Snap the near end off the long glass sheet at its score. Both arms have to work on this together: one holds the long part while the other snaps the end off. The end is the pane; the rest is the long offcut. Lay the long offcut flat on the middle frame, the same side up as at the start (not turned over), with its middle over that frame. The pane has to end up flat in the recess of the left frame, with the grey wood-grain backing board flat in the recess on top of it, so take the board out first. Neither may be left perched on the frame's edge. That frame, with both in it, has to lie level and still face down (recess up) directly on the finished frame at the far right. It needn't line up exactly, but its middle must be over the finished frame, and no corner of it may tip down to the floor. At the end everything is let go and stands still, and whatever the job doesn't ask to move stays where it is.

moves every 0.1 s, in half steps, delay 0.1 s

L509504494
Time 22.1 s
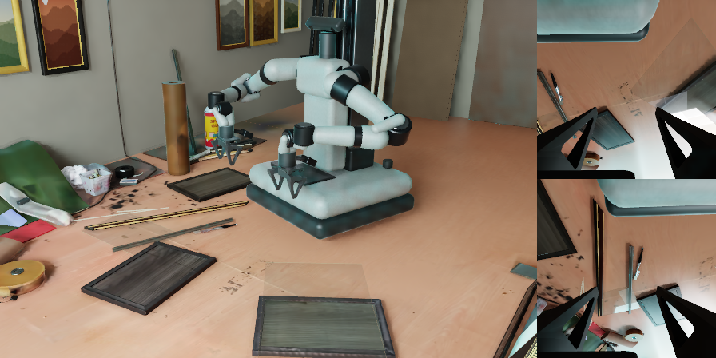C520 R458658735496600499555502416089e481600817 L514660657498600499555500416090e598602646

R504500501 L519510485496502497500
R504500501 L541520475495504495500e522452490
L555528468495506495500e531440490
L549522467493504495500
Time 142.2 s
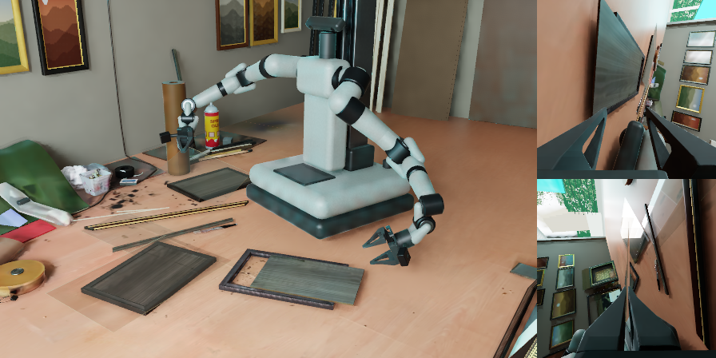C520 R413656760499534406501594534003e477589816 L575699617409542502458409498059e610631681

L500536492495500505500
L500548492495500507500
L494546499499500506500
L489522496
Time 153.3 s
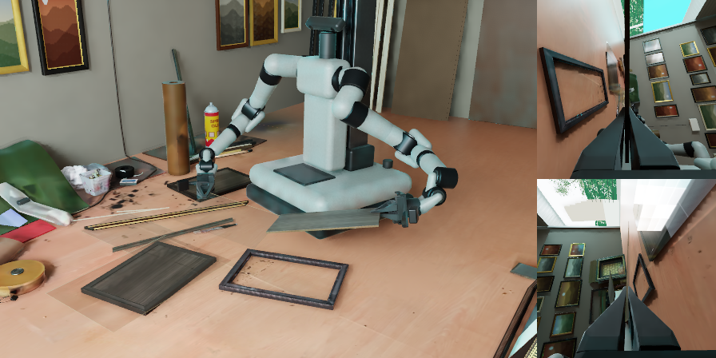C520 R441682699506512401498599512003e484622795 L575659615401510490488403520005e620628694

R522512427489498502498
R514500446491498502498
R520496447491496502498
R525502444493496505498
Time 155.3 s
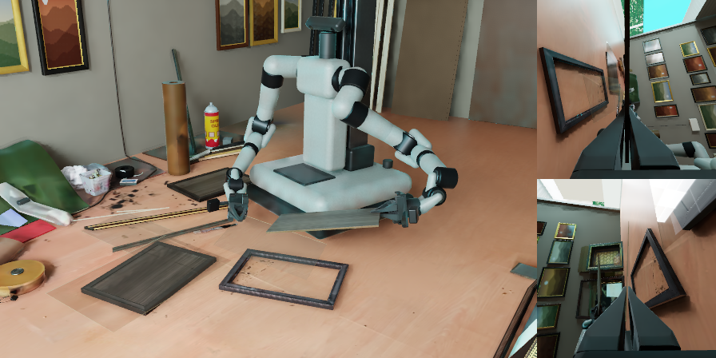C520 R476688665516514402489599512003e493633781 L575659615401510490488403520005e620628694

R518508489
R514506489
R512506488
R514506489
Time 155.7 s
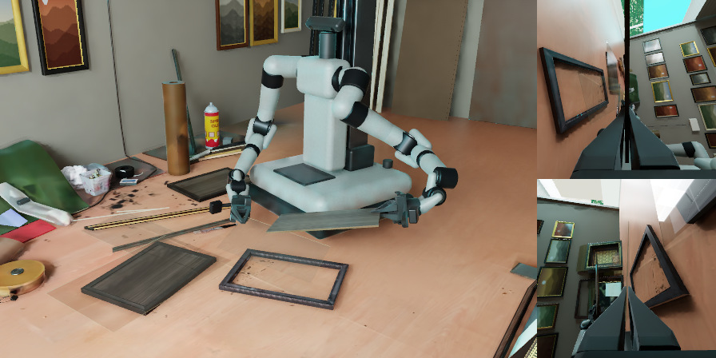C520 R478690664516515402489598513003e494634780 L575659615401510490488403520005e620628694

R514506489
R514506489
R512504490
R512500492
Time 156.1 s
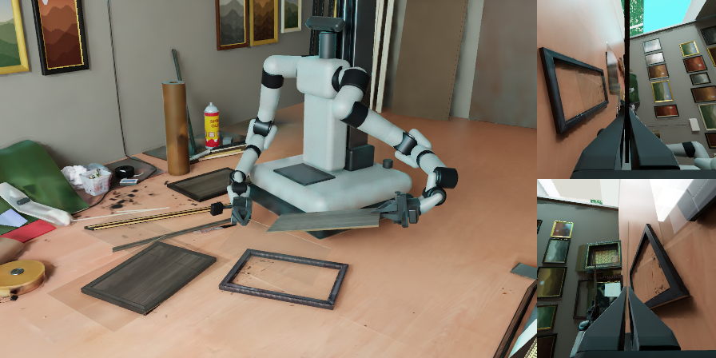C520 R479691663516515403488598514003e494634779 L575659615401510490488403520005e620628694

R509500494
R509500496
R509500496
R509498496
R507498495
R505498497
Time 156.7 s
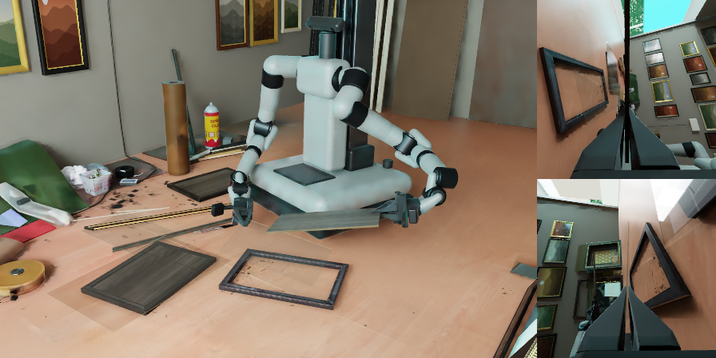C520 R480691663516515403489598514003e495634778 L575659615401510490488403520005e620628694

R501496496
R500498500
hold
R506502491
R509508483500498498498
R516516470499498496498
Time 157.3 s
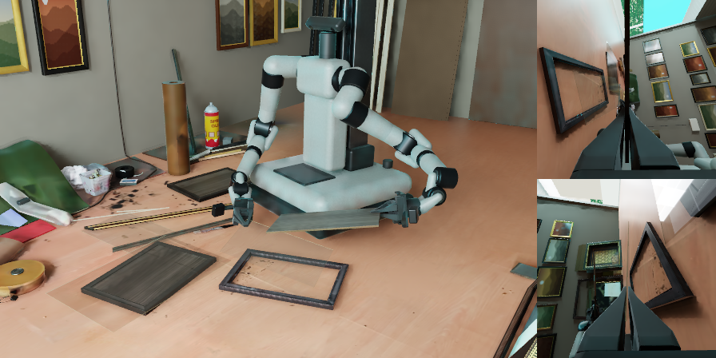C520 R481692661516515402489599513003e496635776 L575659615401510490488403520005e620628694

R519518463497496495498
R520516459497496495498
R515510456497496495498
R500502459
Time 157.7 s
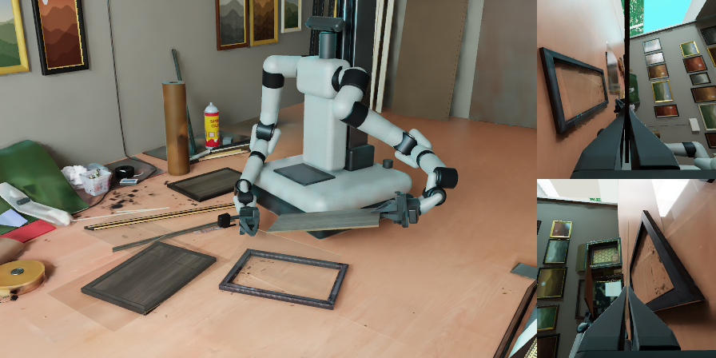C520 R487698655519514403494599513003e497636768 L575659615401510490488403520005e620628694

R494500466
R484500475
R483502481
R487500483
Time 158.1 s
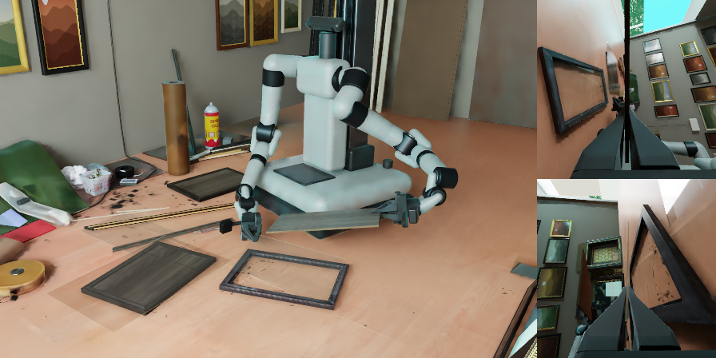C520 R488700651520513403494599512003e498635761 L575659615401510490488403520005e620628694

R487500483
R491498484
R494496487
R498496489
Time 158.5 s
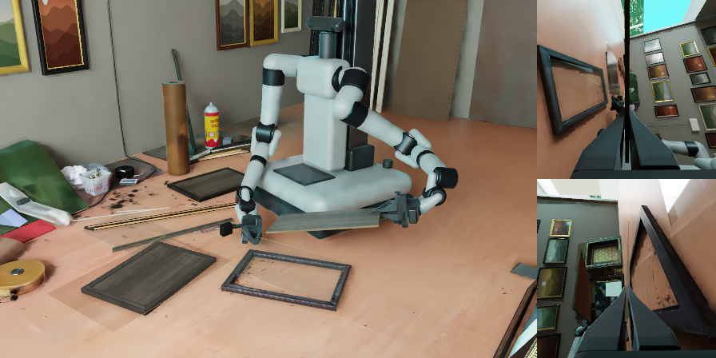C520 R489701648520512403494599511003e498635757 L575659615401510490488403520005e620628694

R500498492
R497502495505500497498
R494504497508500491498
R494506497512502488498
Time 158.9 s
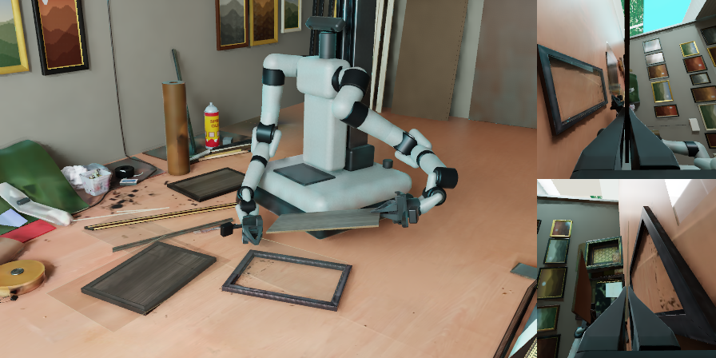C520 R490701647520513403497599513003e498635756 L575659615401510490488403520005e620628694

R489504496512502490498
R485502493510502492498
R483504495508500489498
R483506495508500491498
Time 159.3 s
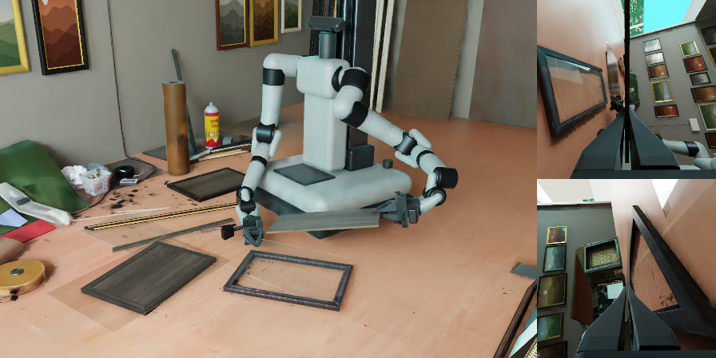C520 R490703647521518404506598519003e497634753 L575659615401510490488403520005e620628694

R481502492505500493498
R483504493505500493498
R485498493
R485498493502500498498
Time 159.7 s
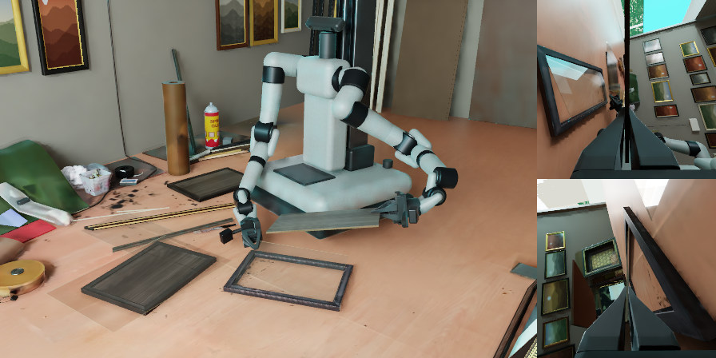C520 R489705646521519404511597522003e496631749 L575659615401510490488403520005e620628694

R485500495503500496498
R487496495
R488494498
R490498500
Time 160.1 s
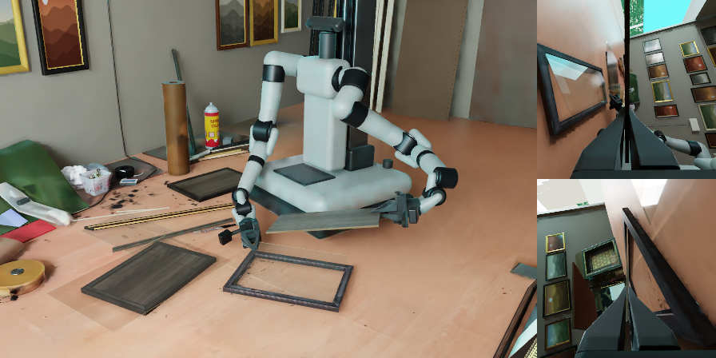C520 R488705645521520404512597522003e495630746 L575659615401510490488403520005e620628694

R490498500
R490496500
R491498502
R494498501
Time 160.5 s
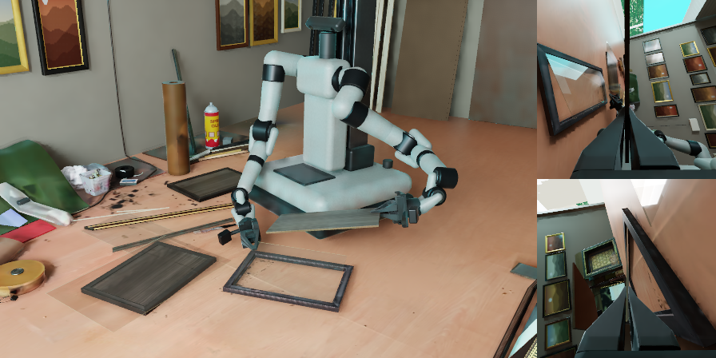C520 R488705645522520404512597523003e495630746 L575659615401510490488403520005e620628694

R496498499
hold
hold
hold
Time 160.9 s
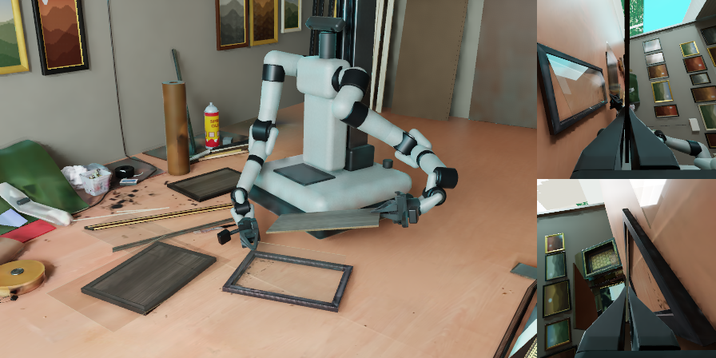C520 R487705645522520404512597523003e495630746 L575659615401510490488403520005e620628694

hold
R498500500506500499540
R498502498512500500540
R502508500522500502540
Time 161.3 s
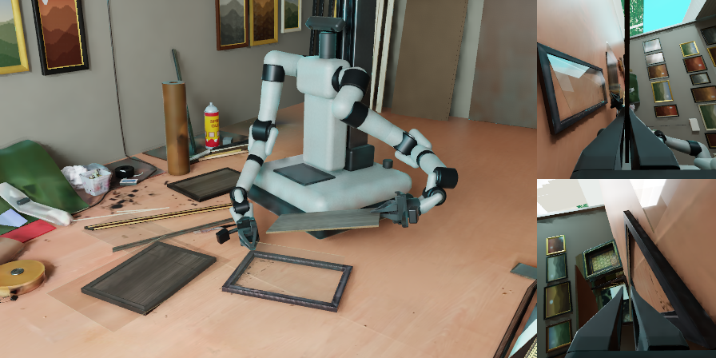C520 R486702643521524405512595527038e495630747 L575659615401510490488403520005e620628694

R505518505529500499524
R503520507531502500511
R510528510533500500500
R511522506531502500500
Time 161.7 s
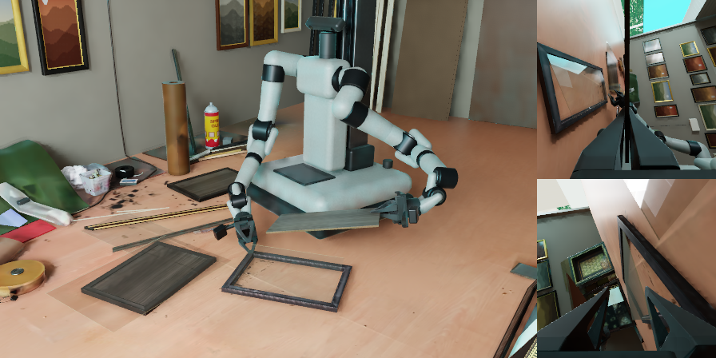C520 R484703643520542412511589545054e495630748 L575659615401510490488403520005e620628694

R509522506531502498500
R512518502531502498500
R510516502531502498500
R508514502527500499500
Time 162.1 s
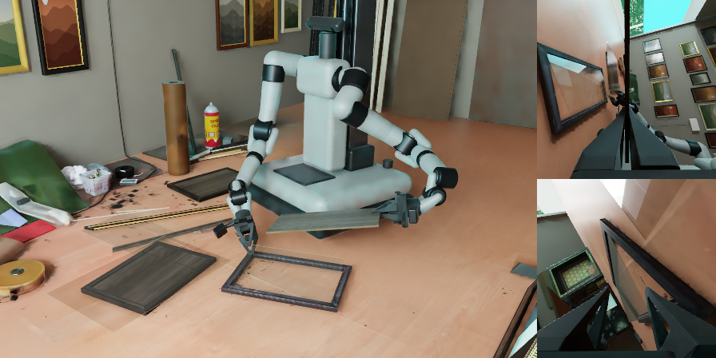C520 R484705643520557420513579560055e495629747 L575659615401510490488403520005e620628694

R510514502525500499500e488478477
R502516513516500501500e484480489
R496518520509500504500
R496522532506500501500
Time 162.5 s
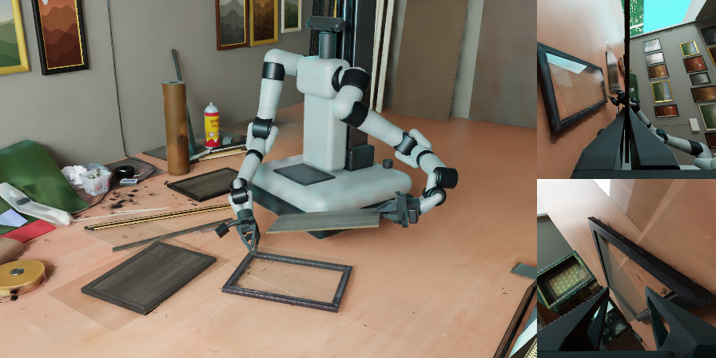C520 R486705642520564426514573567055e494627745 L575659615401510490488403520005e620628694

R499524538
R502522543e483500533
R506520544e479496537
R496516544
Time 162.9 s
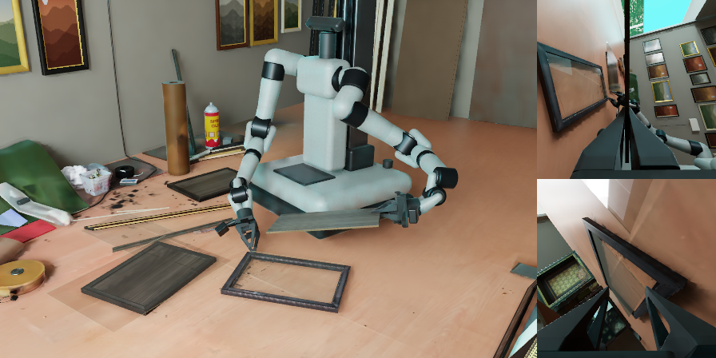C520 R488707649523565427513572568055e492628750 L575659615401510490488403520005e620628694

R479506537501504504500
R490510543
R501514547506500501500e477486536
R502494543508500502500e468478541
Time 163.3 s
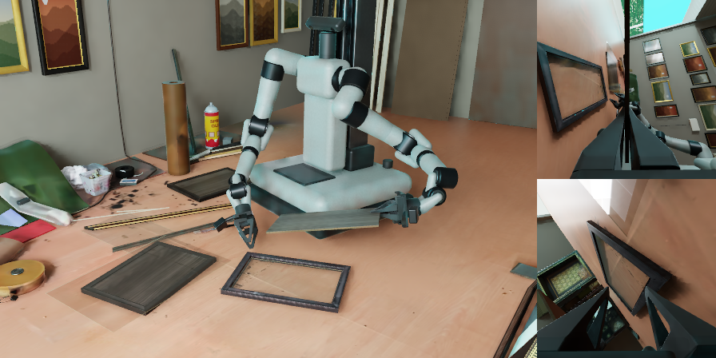C520 R486704653521563425514573566055e488627757 L575659615401510490488403520005e620628694

R491468537506500503500
R470450527502498509500
R480460531504490511500
R481476535505480515500
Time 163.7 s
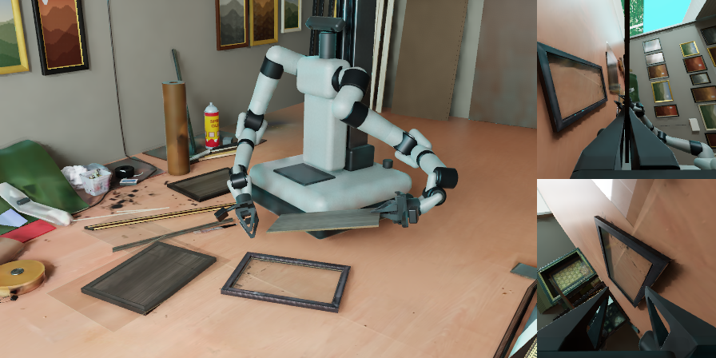C520 R486694656523563426510575566055e482622763 L575659615401510490488403520005e620628694

R470478531504474519500
R468476527502472521500e462446499
R471474523502472521500e462442497
R471474523500472520500
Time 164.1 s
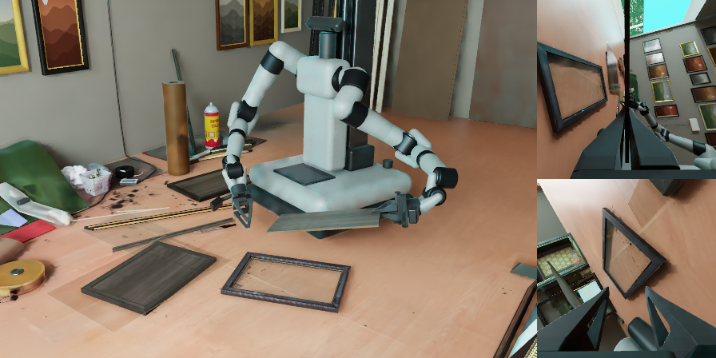C520 R482685660530566431485575565055e475612764 L575659615401510490488403520005e620628694

R465478526500474520500
R466478526500474520500
R475478526500474520500e477442494
R473476523500472520500e477438492
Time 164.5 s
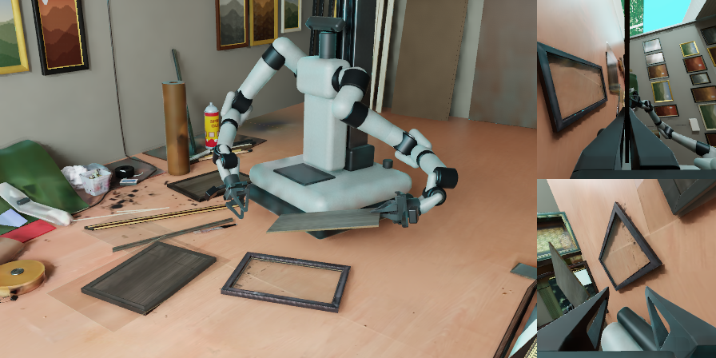C520 R479679663536569436463573558055e470602763 L575659615401510490488403520005e620628694

R465472522500472520500
R457472520500476522500
R465474522500474520500
R472480519499478516500e489452494
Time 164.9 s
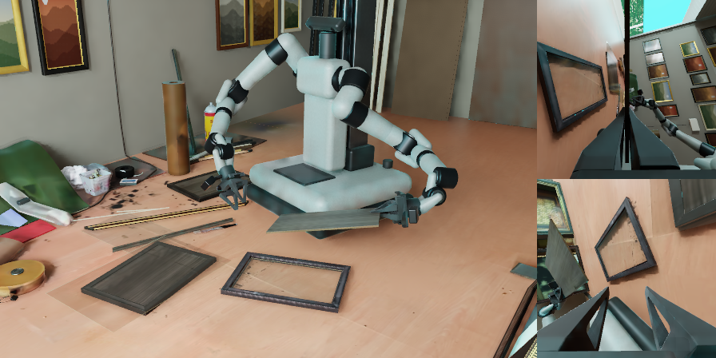C520 R474672666538572442446568549055e467593762 L575659615401510490488403520005e620628694

R477484516499484514500e493458493
R477500514502492511500
R484506509
R490514510
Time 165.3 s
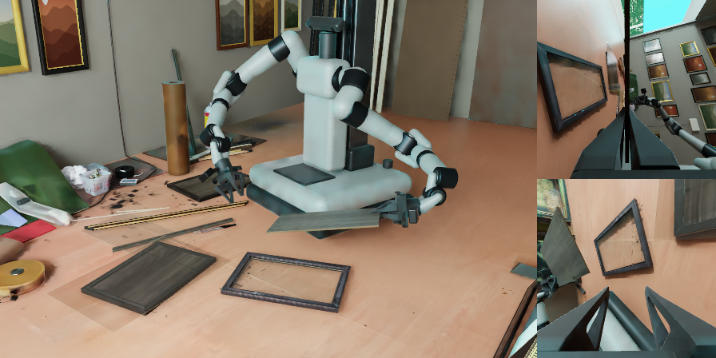C520 R473669667539573444438566543055e466587761 L575659615401510490488403520005e620628694

R490514510
R490514510
R490514510
R495510507
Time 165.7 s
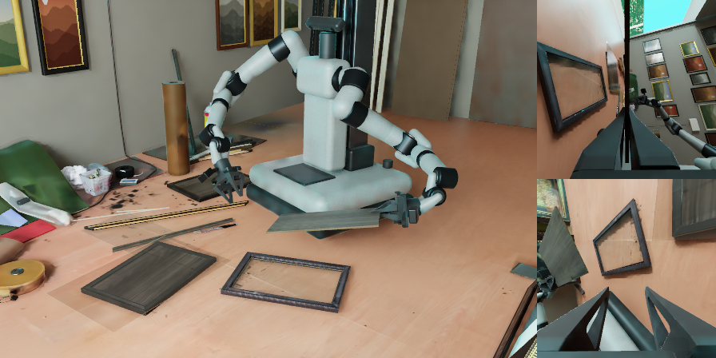C520 R472669667538574444438565544055e466587761 L575659615401510490488403520005e620628694

R499508506
R497506504
R497504504
hold
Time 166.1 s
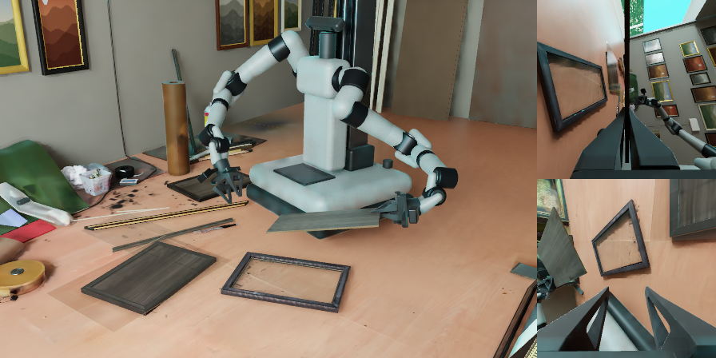C520 R471670667538574444438565544055e466587761 L575659615401510490488403520005e620628694

hold
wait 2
L494518501502500498496e496504499
L477560504511498498496e485514495
L455610514519498496496e471524490
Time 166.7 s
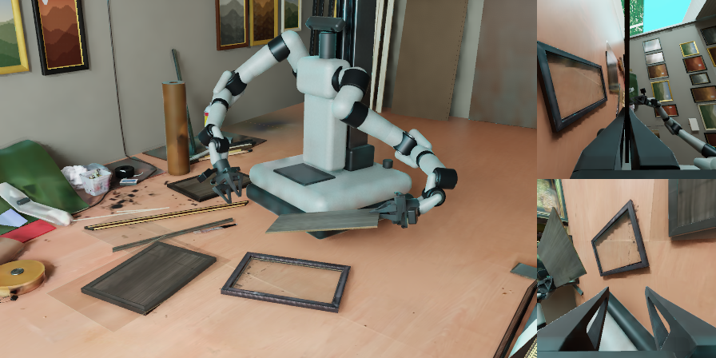C520 R471670668538574444438565544055e466587761 L571666616401511492488402515005e617630694

L438640527522500494496e462528487
L426640537522504492496e458528486
L428612537518506493496e462524485
L453568524509504496496e475514491
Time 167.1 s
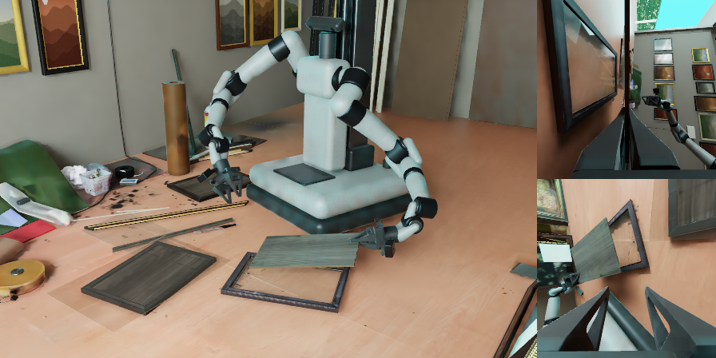C520 R471670668538574444438565544055e466587761 L558693625401516497484401499005e612634692

L481522504e491506496
L499504494
L503500494
L503500494
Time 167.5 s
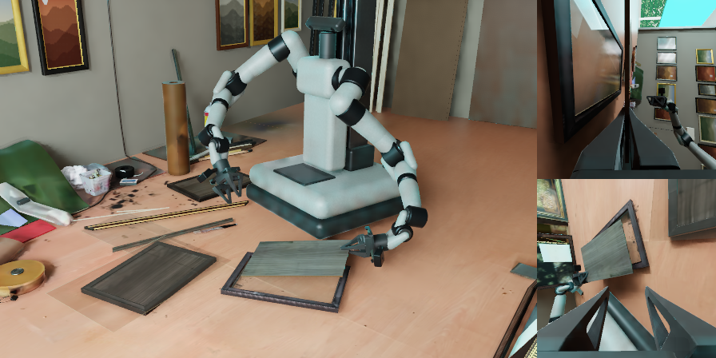C520 R471670668538574444438565544055e466587761 L556695626402517497483401499005e610636691

L503500496
L501498496
L503500496
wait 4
L495504495
L489508492
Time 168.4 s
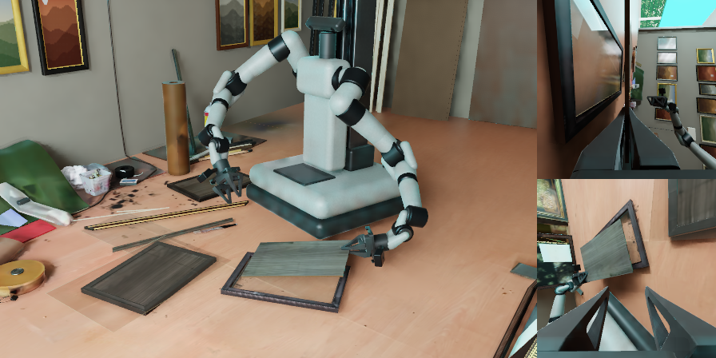C520 R471670668538574444438565544055e466587761 L556695624402517496483401499005e609636690

L481514484
L477522483500502498496
L474520479
L476518479
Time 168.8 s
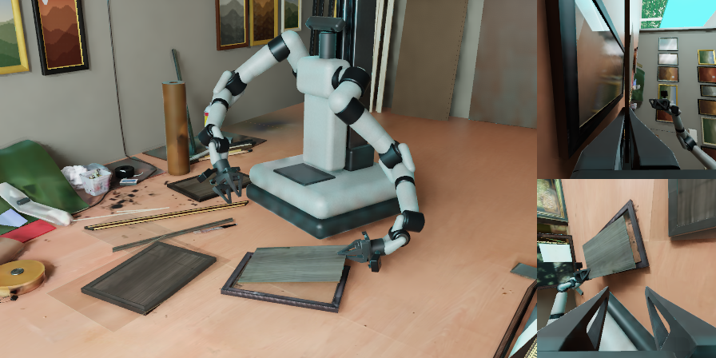C520 R471670668538574444438565544055e466587761 L552699622402518496482402499005e606636686

L484508487
L489506494
L493510497
L487508493
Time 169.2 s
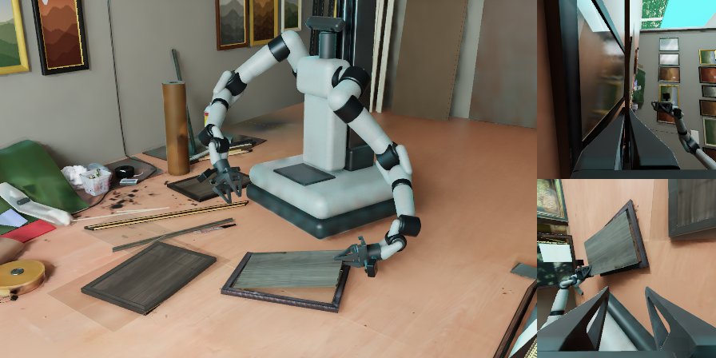C520 R471670668538574444438565544055e466587761 L550701619402518496482402499005e603636682

L487506495
L487504493
L487502495
L491502496
